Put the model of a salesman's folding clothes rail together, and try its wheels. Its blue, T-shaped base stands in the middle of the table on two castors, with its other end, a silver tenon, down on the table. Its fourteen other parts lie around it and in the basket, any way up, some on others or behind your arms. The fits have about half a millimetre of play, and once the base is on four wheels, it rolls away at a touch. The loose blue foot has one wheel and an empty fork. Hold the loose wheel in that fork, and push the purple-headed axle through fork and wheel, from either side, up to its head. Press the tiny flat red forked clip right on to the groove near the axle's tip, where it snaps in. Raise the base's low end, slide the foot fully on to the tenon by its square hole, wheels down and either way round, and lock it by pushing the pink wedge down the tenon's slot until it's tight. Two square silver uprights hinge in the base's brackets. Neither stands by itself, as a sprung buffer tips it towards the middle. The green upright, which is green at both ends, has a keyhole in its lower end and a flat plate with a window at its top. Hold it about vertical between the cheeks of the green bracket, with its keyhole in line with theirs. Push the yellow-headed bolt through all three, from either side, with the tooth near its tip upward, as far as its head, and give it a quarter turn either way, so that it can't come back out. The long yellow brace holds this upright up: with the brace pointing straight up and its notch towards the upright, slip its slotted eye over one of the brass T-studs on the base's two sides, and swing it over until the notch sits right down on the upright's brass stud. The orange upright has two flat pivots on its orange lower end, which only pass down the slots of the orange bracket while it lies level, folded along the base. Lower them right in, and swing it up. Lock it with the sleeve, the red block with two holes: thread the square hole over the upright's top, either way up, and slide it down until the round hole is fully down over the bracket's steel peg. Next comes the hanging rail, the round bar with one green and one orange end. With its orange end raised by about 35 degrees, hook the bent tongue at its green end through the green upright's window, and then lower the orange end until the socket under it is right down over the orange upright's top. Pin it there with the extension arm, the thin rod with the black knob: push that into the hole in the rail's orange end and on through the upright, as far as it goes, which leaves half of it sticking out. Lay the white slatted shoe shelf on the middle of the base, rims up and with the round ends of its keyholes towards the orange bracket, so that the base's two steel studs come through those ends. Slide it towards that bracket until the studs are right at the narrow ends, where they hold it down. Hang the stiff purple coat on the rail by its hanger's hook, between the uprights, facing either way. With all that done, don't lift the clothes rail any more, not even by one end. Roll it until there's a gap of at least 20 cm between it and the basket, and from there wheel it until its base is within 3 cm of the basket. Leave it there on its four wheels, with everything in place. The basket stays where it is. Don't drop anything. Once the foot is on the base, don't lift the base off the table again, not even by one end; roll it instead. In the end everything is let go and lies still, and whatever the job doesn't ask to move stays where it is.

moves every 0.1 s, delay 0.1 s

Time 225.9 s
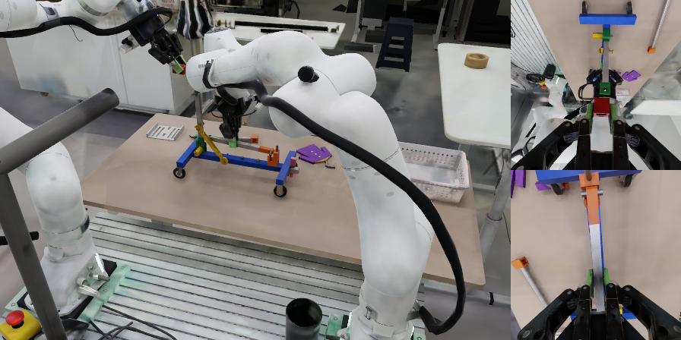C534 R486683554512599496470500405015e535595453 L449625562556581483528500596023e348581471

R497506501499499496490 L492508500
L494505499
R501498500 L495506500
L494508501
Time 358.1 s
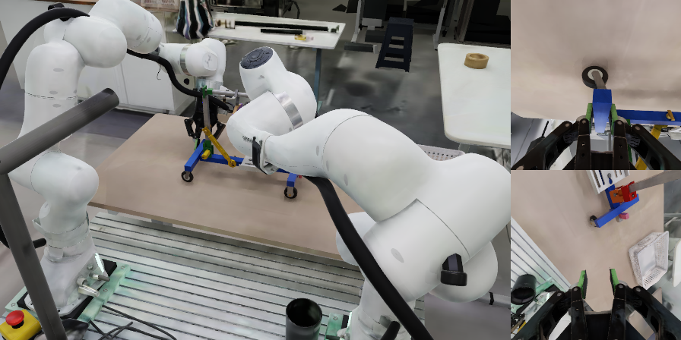C534 R528657495528589537553454571038e561599362 L458696568487587452597500475023e402587513

L515501497
L515501496500499500490
L515501496
L516501496
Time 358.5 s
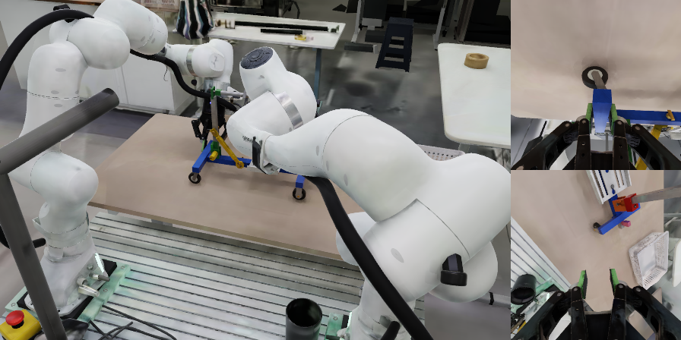C534 R528657495528589537553454571038e561599362 L464696566487587452597500476023e404588514

L519501495
L522501494
L525501493499499500490
L526501493
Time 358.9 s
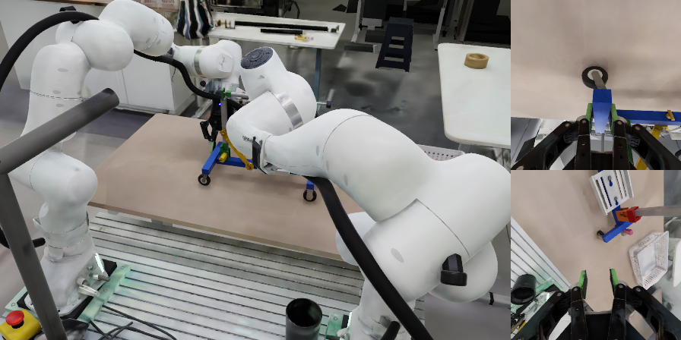C534 R528657495528589537553454571038e561599362 L472696563488587452597500476023e407590515

L526501493
L526501493500499500490
L526501493
L524501494
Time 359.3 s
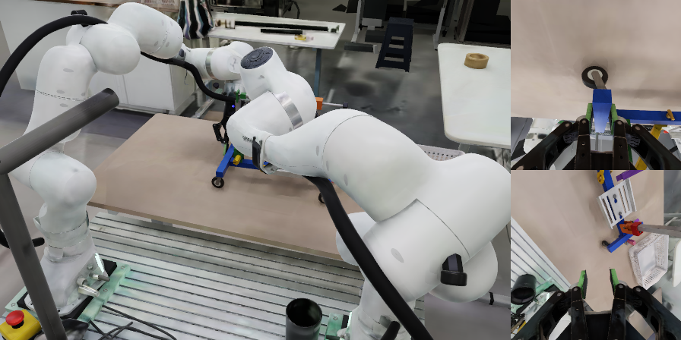C534 R528657495528589537553454571038e561599362 L483696560489587451597500477023e411593516

L516501497
L512501498e503506507
L511501498500499501490e502506507
L512501498
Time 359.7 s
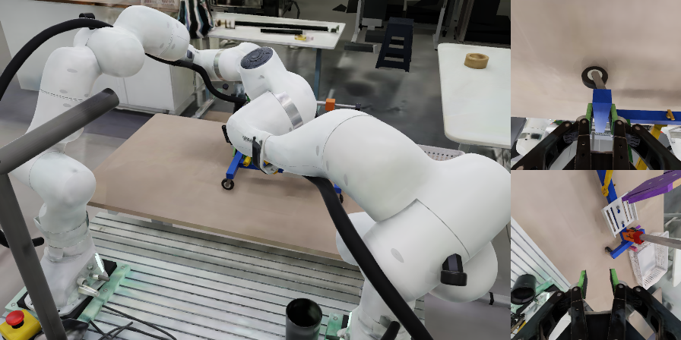C534 R528657495528589537553454571038e561599362 L490696558489586451598500478023e413595517

L510501498
L504501500
L503501500
L505501500
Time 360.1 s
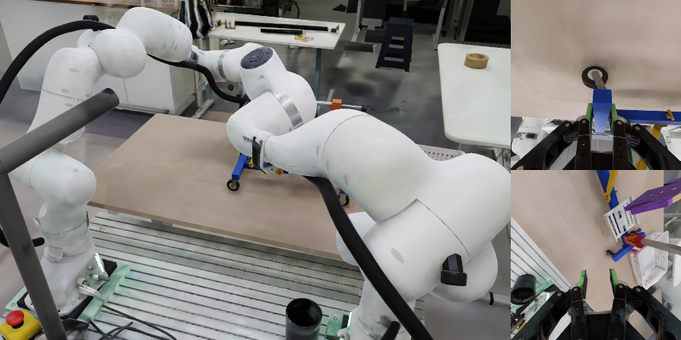C534 R528657495528589537553454571038e561599362 L493696557489586451598500478023e414596519

L508501499
L508501499
L506501500
L502501501
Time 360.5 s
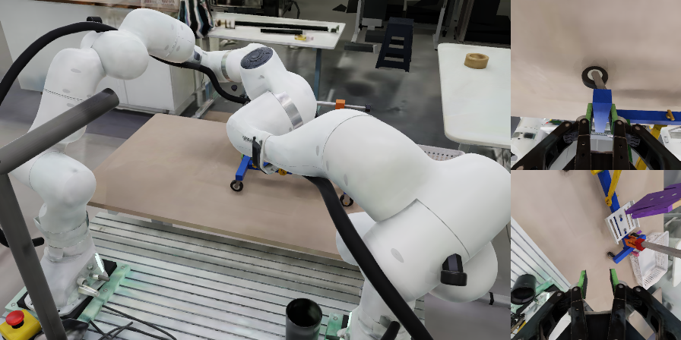C534 R528657495528589537553454571038e561599362 L496696556489586451598500479023e416597519

hold
L499501501
L499501501
L499501501
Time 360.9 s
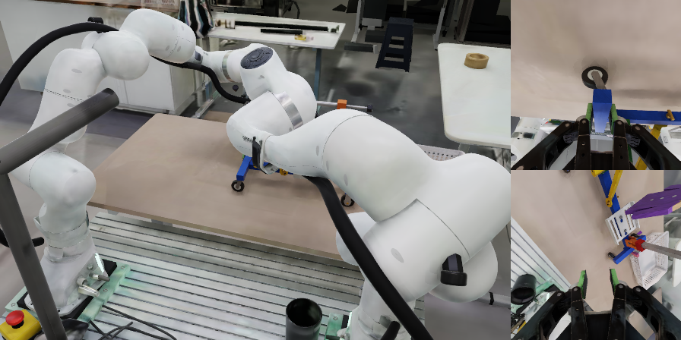C534 R528657495528589537553454571038e561599362 L497696556489586451598500479023e416598519

L499501501
L499501501
L499501501
L499501501
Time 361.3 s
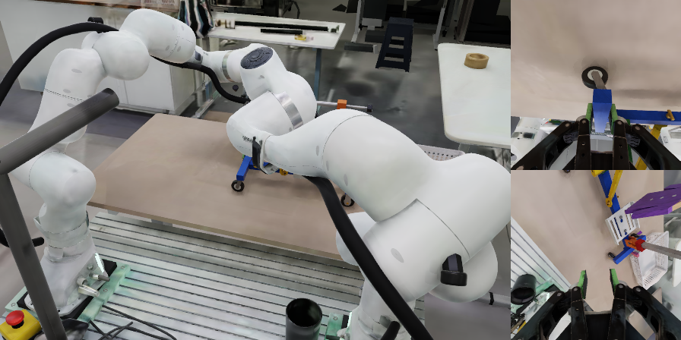C534 R528657495528589537553454571038e561599362 L497696556489586451598500479023e416598519

L499501501500500500514
L499501501500500500514
L499501501500500500514
L499500501500500500507
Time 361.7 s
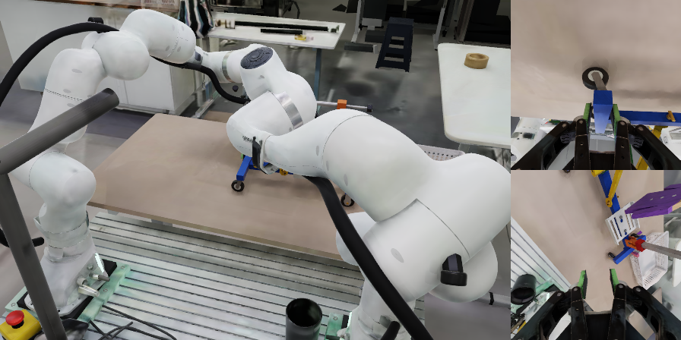C534 R528657495528589537553454571038e561599362 L497697556489586451598500479034e416598519

L501488506
L501478511
L488469512501500500500
L476469509502500500500
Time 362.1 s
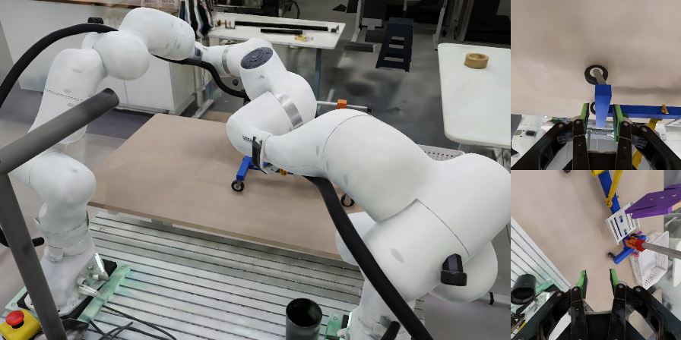C534 R528657495528589537553454571038e561599362 L496691559489587451598500479037e415597519

L464470503503500499500
L460470500504500499500
L459473499504500499500
L460474501504500499500
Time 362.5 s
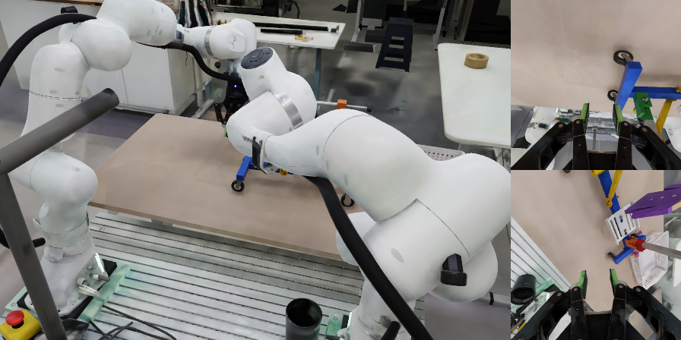C534 R528657495528589537553454571038e561599362 L482678561490589456598500479037e406588511

L460473501503500499500
L460473500503500499500
L461472500504500499500
L461473500504500499500
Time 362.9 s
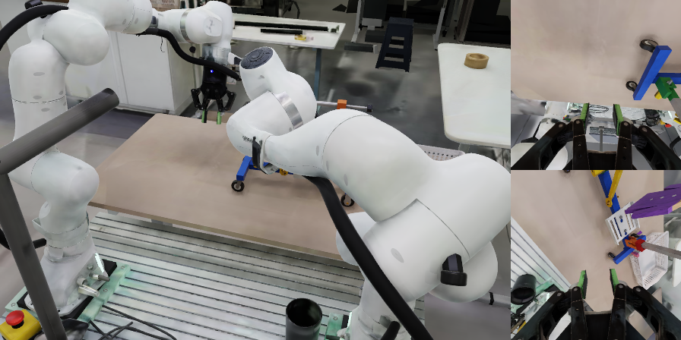C534 R528657495528589537553454571038e561599362 L466667562491592461598500479037e397580500

L466477500503500499500
L472482501
L487492500
L497499499
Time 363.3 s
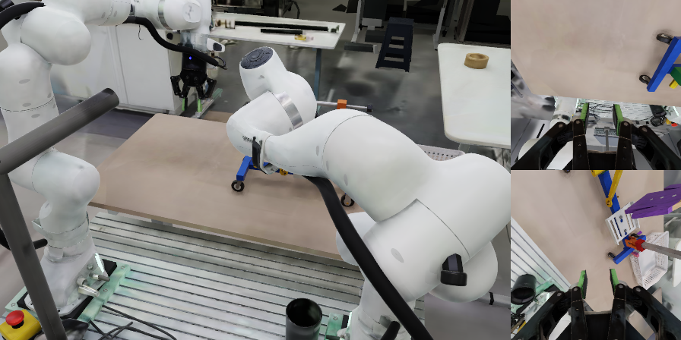C534 R528657495528589537553454571038e561599362 L453657563493593464598500479037e390577491

L502502499
hold
hold
hold
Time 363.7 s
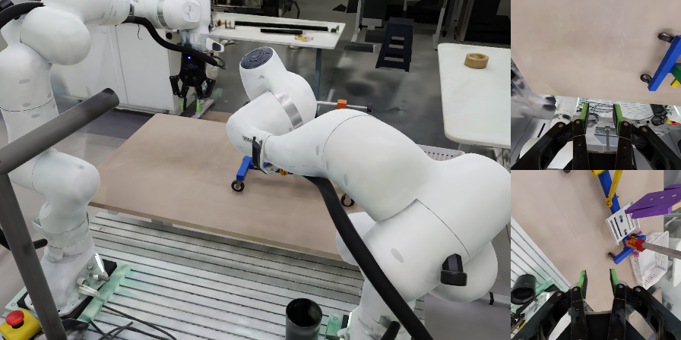C534 R528657495528589537553454571038e561599362 L453658563492593464598500479037e390577491

hold
hold
hold
hold
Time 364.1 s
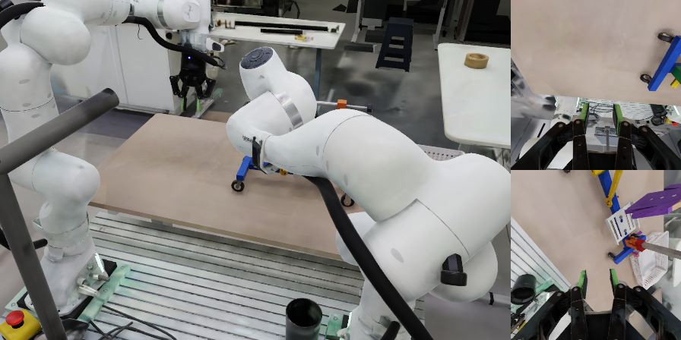C534 R528657495528589537553454571038e561599362 L453658563492593464598500479037e390577491

hold
hold
hold
hold
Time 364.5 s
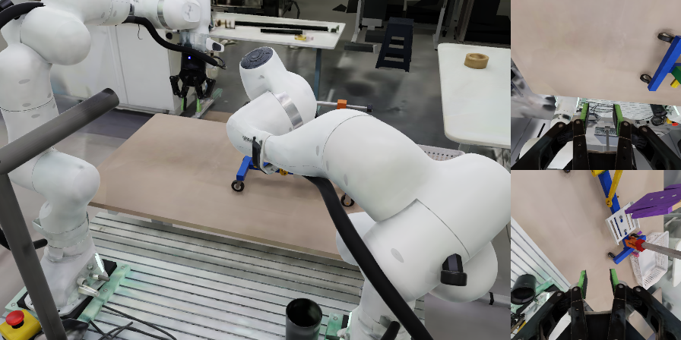C534 R528657495528589537553454571038e561599362 L453658563492593464598500479037e390577491

hold
hold
hold
hold
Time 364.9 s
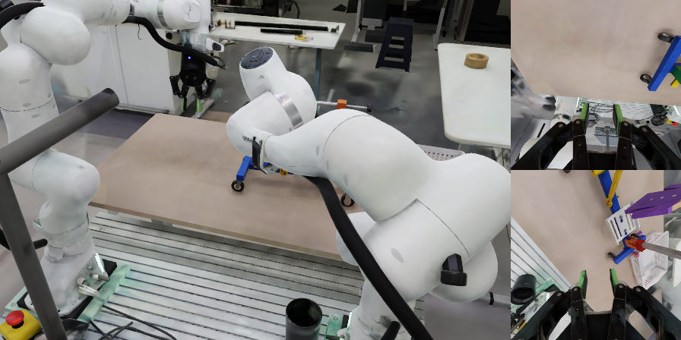C534 R528657495528589537553454571038e561599362 L453658563492593464598500479037e390577491

done
